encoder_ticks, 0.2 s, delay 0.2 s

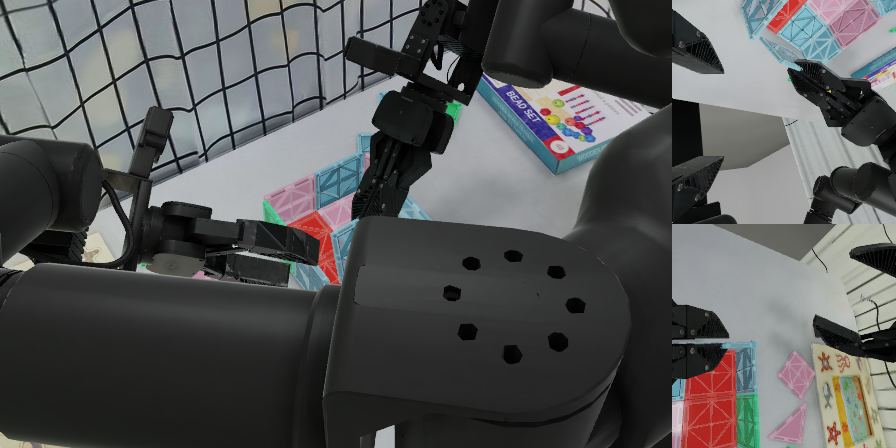R joints -35 -28 43 -97 -1 45 79, 394 3 113, -26 66 -71, 96 7 -28, 6. L joints -92 46 -122 -83 88 38 -69, 336 118 183, -47 -79 -38, -48 -13 87, 87. Camera -108 381 872, 53 -36 -77, -56 -83 0
1654,1732,2543,944,2035,2561,2944,6,1001,2574,663,1100,3045,2480,1258,87

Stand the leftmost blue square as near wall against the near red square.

1554,1832,2580,1197,2010,2591,3027,0,1001,2574,663,1099,3045,2481,1258,88
